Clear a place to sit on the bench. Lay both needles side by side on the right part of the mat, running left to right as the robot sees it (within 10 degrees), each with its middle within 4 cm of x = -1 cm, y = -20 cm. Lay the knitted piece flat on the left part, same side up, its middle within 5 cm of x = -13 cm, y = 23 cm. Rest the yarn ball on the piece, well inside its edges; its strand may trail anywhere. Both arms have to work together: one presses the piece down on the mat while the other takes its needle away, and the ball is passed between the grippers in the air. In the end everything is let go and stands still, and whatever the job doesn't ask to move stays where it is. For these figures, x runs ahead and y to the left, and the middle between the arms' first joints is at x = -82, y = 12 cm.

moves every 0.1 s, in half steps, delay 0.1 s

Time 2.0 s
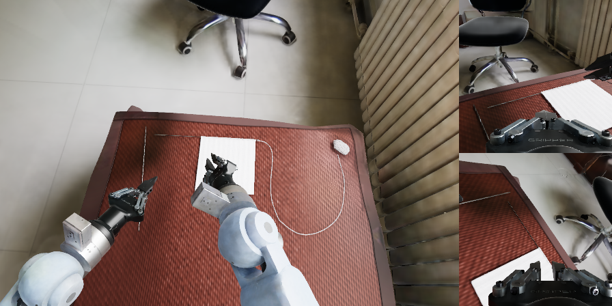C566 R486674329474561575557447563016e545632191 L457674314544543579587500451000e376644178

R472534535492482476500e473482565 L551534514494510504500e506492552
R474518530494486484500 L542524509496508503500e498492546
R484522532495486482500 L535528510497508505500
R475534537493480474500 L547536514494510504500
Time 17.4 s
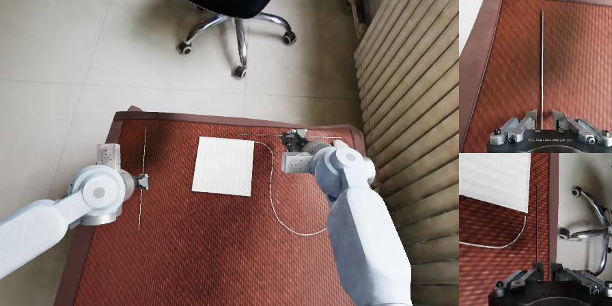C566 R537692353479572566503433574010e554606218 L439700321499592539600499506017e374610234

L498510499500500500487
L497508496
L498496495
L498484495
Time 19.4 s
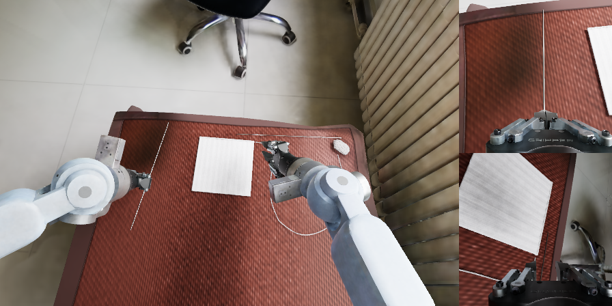C566 R520682338467568565484428568026e567605205 L447688318510592537597499476002e368596240

R431488460506480496500 L525490494499524502498e504450524
R431490460504480497500 L521486499501524503498
R432490462504480497500 L521490497502524501498
R432492462506480496500 L525492494502522501498
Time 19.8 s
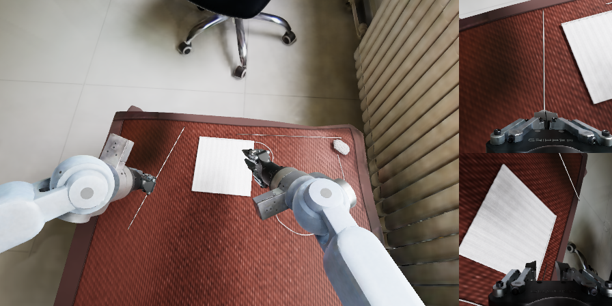C566 R507680331460567563473426562026e569604202 L452687317516593534591500459002e369589243

R432492462506480496500 L526492493502522501498e514450522
R430496461504480497500 L529490494500524500498e518440527
R430496466505480498500e493512496 L522488500501526503498
R429496468505480498500e490516497 L521492499501522503498
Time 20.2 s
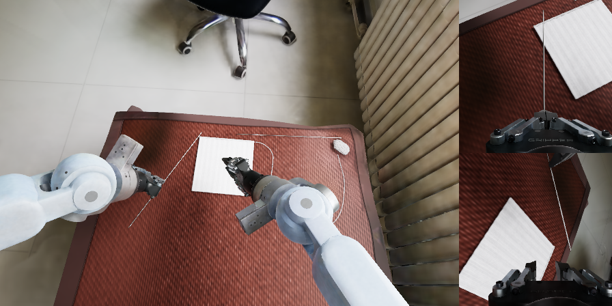C566 R495678324454566559463425555026e569604202 L458685315522592531583499444002e371582246

R424504474504484500500 L522494495501522503498e523458518
R429508486504486500500 L524494496502522501498e526450519
R439512488503488499500 L514492503503520504498
R458510491501492498500 L508496502501514503498
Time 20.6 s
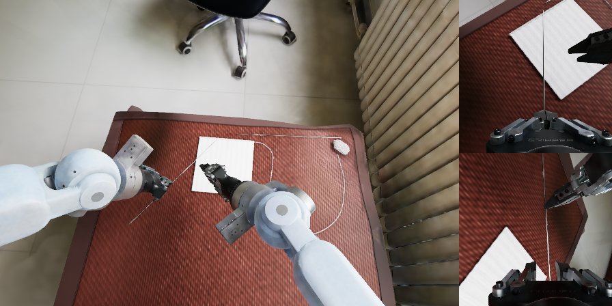C566 R481679320448564556457423547026e566607203 L463685313526593528573500432002e374575249

R471512504 L505496503500506500498
R481518511 L500498504e519460511
R486518511 Le525452512
R491516509 L495496506
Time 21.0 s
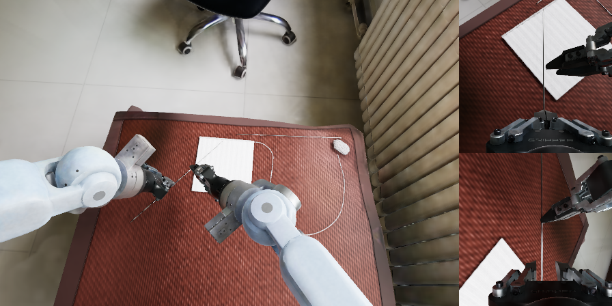C566 R475681321447564555455423546026e563609206 L465684313528593526570499429002e377570250

R489512508 L496498505
R490512506 Le519472507
R488512505 Le525462508
R492510503 L496496505
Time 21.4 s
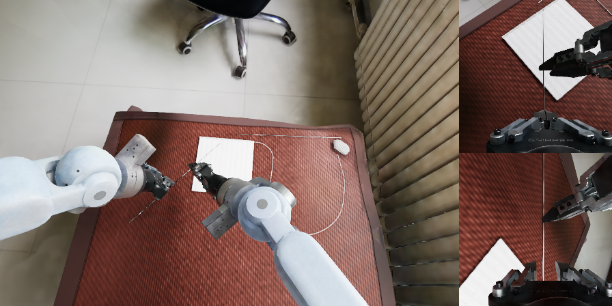C566 R474683323447564555455423546026e560610207 L464684313527593526570500429002e379566251

R492508503500500500487
R494508504500500500487
R493504501500500500477 Le520472505
R498502499500500500484 Le520474505
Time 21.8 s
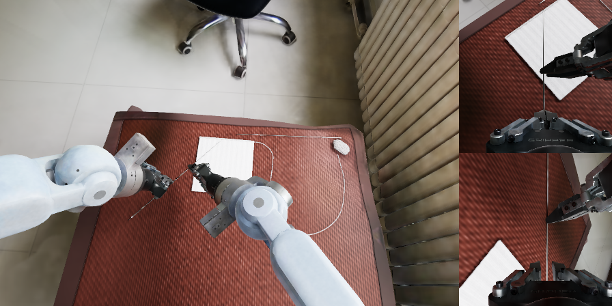C566 R473684324447564555456423546011e559611208 L464684313527593526570500429002e380564252

R498502499500500500493
R496502498
R496502498
R498502499
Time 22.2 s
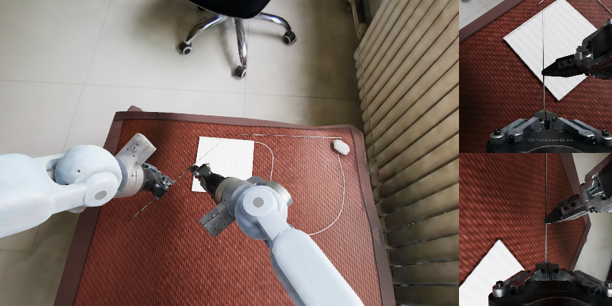C566 R473684324447564555456423546002e559611208 L464684313527593527570500428002e382561252

R499502497
hold
hold
hold
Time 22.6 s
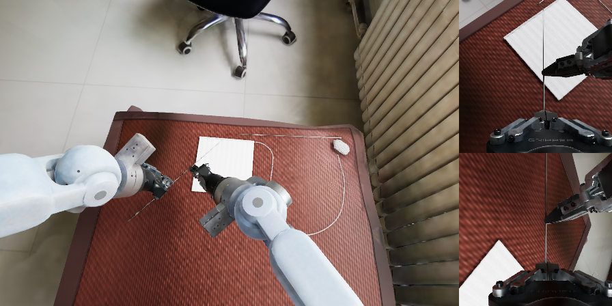C566 R473684324447564555456423546002e559611208 L464684313527593526570500428002e383561252

L501500503500500500521
L501500503500500500521
L500500500500500500516
L501500498500500500505
hold
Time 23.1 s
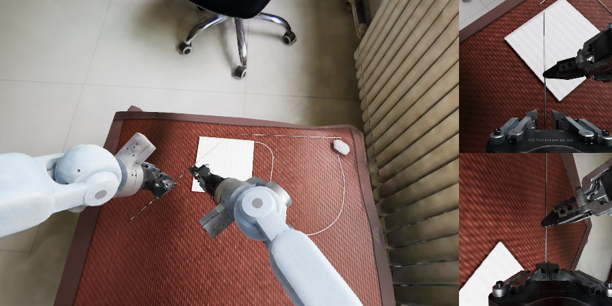C566 R472685324447564555456423547002e559611208 L464684313527593527570500428021e383561252

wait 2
R525498512500508500498 L497490496
R549498524498516499498 L495480493
R566500530496520498498 L495474497
R567500532496522498498 L498474499e506466501
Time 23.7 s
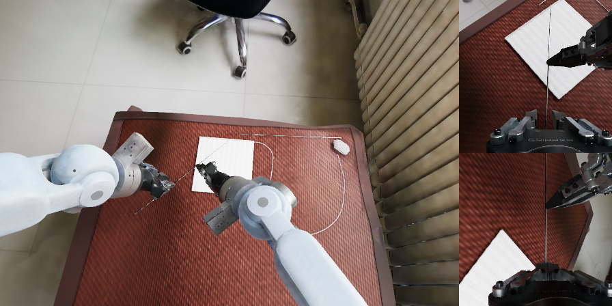C566 R479685327451565558458424550002e560611207 L463682313527593527570500428022e382559252

R567500532496522498498 L500476500e513464502
R565500532496522498498 L504484506502500501500
R568502533496524498498 L511490510503496499500
R567502532498522499498 L512492512504496497500
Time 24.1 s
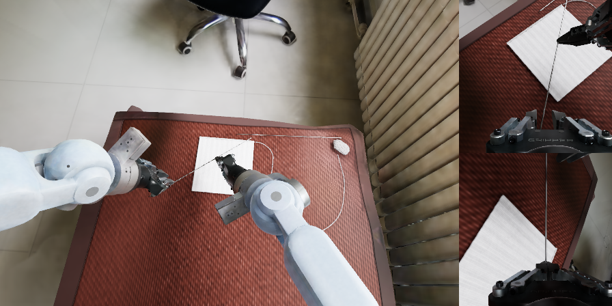C566 R492685333462568563466426558002e561610207 L464677313527592527571501429022e383554252

R566502530498522499498 L514494513504496497478
R569502531496524500498 L513500515505494498478e516496503
R567502531496522500498 L514502511504494497487e516498503
R564502533498522499498 L510502512504496497500
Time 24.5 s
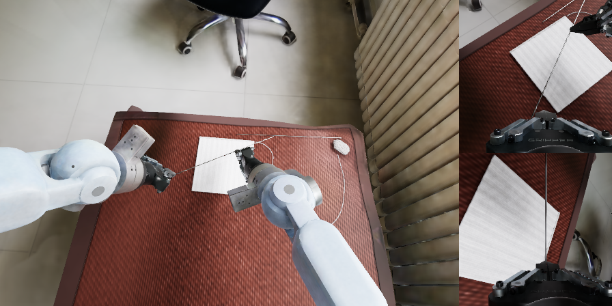C566 R506686339473569567475428565002e560610207 L467676316528591531573501432000e385554253

R562506532498522499498 L509502518506494496500
R561506530496520500498 L512506512504494497500
R565504532496522500498 L515506510504494497500
R568504533498524499498 L515504514504494495500
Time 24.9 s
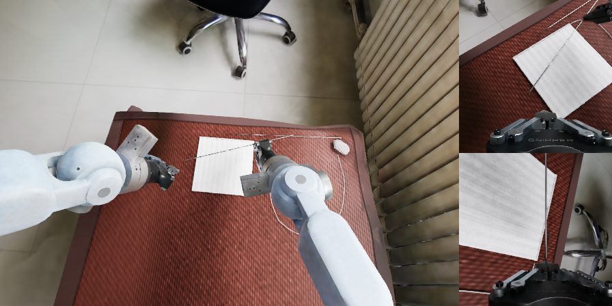C566 R519687344484571568484430570002e559610210 L469677319528589535576502435000e386555253

R561508530498522499498 L514508509504494497500
R564510529496522500498 L510508512504494497500
R565508532496524500498 L515508510504494497500
R565508532496522498498e471504524 L512508512504494497500
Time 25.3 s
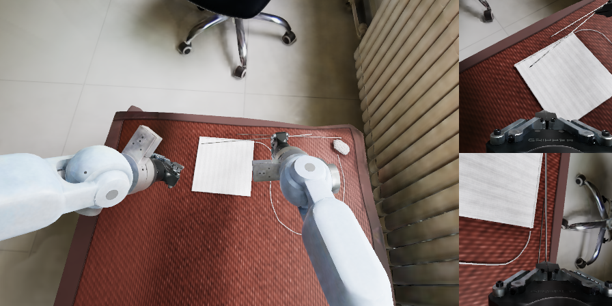C566 R532689350495573568495432573002e555609213 L471677322528587539579502438000e388558253

R564514529498518499498 L515508510504494495500e497532501
R566518528497516501498 L512510512504494495500e494536499
R567520526497514501498 L512512508502494496500
R559520524500508500498 L513510515504492497500
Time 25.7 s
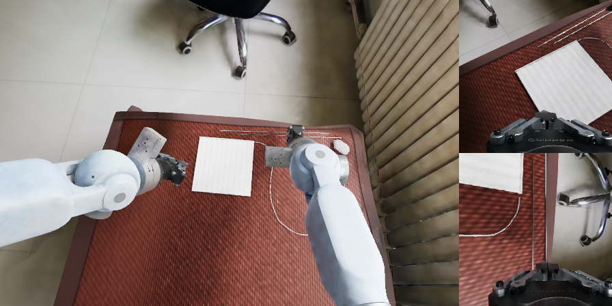C566 R544692356504574567503433574002e549609219 L474679324529585543581502442000e388563253

R557530521 L519510516507492495500
R543532512 L517516515507492495500e504542497
R528528502 L515520514506492496500e504548497
R512522499 L515518514504490495500
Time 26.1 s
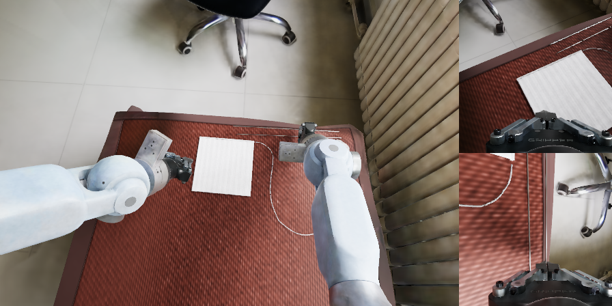C566 R553697360505574567505433574002e542607225 L477681328529582549584503447000e390568253

R504518500 L517518515504490495500
R500510500 L517518515505492494500
R500506500 L514520513505492494500e508544493
R500502500500500500514 L512522512506490496500e506548492
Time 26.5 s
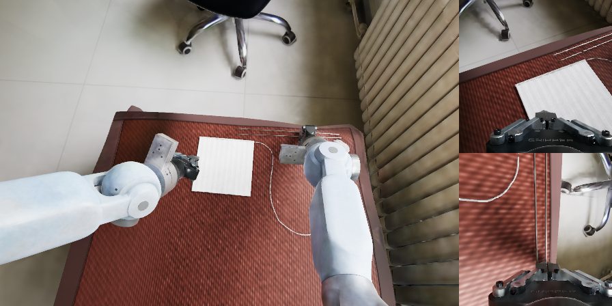C566 R554700360505574567505433574002e539606227 L480684331528579554588502452000e393575253

R497500501500500500509 L514524511504490495500
R497498501500500500506 L515524510505492494500
R498500499 L511522514507490495500
R500492496 L509530509504494497500
